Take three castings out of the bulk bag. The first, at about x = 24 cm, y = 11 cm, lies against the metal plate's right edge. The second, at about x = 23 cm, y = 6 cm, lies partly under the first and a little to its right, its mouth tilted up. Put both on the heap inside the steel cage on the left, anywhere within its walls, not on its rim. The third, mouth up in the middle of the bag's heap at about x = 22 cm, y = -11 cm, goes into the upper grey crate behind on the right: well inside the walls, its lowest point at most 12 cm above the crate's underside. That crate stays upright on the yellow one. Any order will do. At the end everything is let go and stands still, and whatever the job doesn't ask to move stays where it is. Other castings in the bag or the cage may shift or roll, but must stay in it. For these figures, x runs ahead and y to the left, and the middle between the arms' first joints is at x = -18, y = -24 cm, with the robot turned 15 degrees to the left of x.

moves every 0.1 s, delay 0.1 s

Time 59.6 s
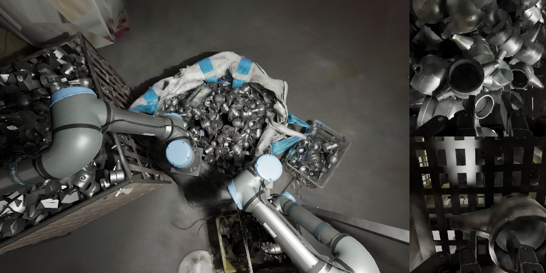C573 R570826197498599515401500485035 L273678286499593537587482546030

hold
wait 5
R500486498
R501472496
R502455492
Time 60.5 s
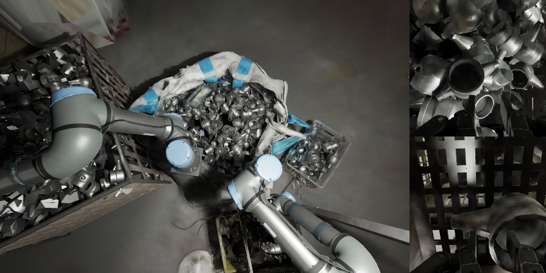C573 R570822197497599515401500485035 L273678286499593537587482546030

R502450491
R502445490
R502444490
R502443489
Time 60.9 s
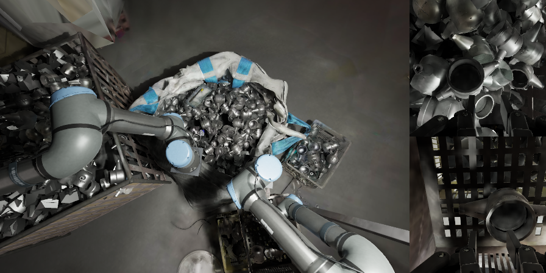C573 R571804194497599515401500485035 L273678286499593537587482546030

R501442489
R501443490
R502443490
R502448491
